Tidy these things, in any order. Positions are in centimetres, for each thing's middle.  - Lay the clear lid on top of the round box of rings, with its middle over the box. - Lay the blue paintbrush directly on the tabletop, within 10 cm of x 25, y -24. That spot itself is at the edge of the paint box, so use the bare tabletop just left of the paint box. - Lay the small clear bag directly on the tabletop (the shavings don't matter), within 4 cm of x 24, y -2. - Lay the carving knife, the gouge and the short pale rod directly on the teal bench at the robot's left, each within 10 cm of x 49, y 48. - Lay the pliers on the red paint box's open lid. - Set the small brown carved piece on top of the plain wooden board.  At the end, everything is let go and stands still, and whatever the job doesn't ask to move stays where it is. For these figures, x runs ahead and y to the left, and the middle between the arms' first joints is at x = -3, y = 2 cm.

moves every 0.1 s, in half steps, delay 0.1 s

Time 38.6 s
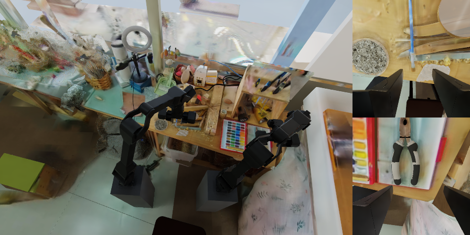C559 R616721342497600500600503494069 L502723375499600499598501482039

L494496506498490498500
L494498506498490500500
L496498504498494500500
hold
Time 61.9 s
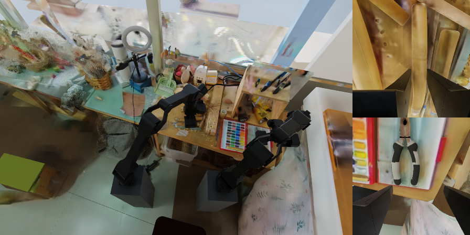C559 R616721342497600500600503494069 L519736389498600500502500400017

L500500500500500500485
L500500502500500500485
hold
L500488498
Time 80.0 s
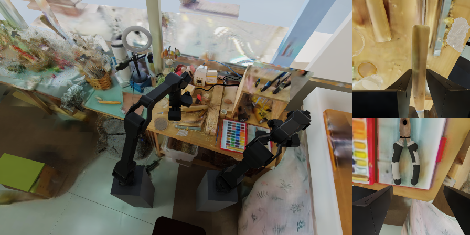C559 R616721342497600500600503494069 L497718392498600500495499400016

L353524601502504500490
L333526595
L320526582502504500490
L307526567
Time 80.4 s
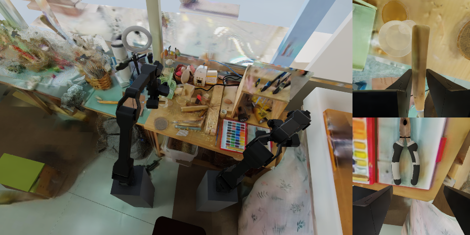C559 R616721342497600500600503494069 L467723412499600501493500400016

L303528547502502502490
L306526529504504502490
L314526508
L329524497
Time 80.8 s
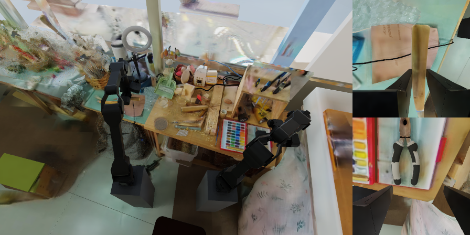C559 R616721342497600500600503494069 L428729420499600502491502400016

L353522487502502502490
L380518481
L410512483
L447508488
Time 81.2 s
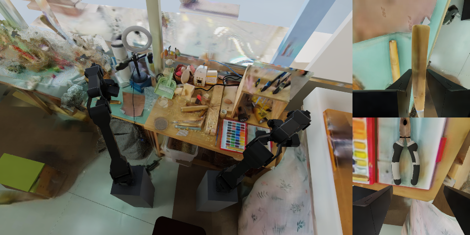C559 R616721342497600500600503494069 L400733418499600503490503401016

L480502496
hold
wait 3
L500510504
L499518508
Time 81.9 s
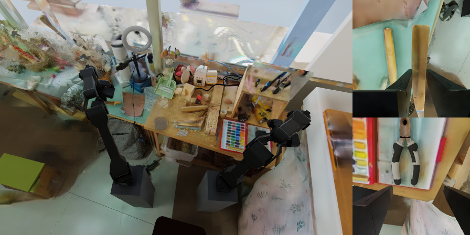C559 R616721342497600500600503494069 L395734417499600504490503401016

L497524510
L499524510
L499526508
L499524510
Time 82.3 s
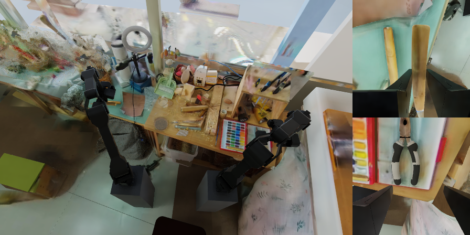C559 R616721342497600500600503494069 L395739419499600503489503401016

L497524510
L499524510
L497524508
L499524510
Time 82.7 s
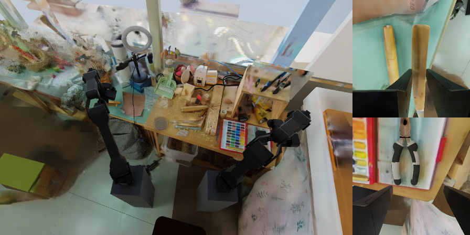C559 R616721342497600500600503494069 L395744420499600503489503401016

L499522510
L497524510
L497526508
L497524510
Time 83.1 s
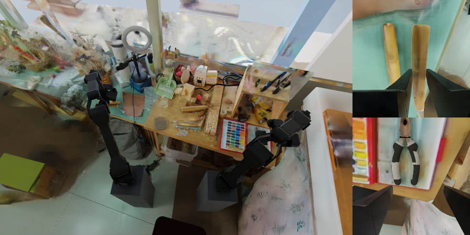C559 R616721342497600500600503494069 L394749422499600503489503401016

L498524506
L500524504
L500520502
L500518500
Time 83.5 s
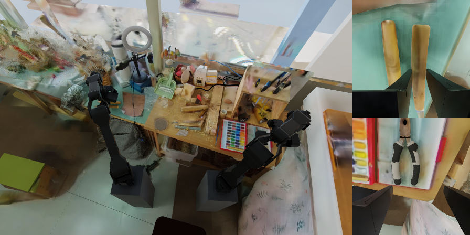C559 R616721342497600500600503494069 L394754423499600504489503401016

L500510500
L500504498
L500502498500502502514
L500502498500500502514
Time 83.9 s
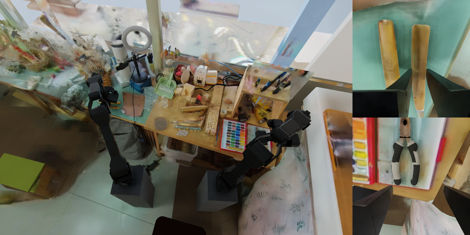C559 R616721342497600500600503494069 L394755423499600504489503401016

L500500500500500500513
hold
hold
hold
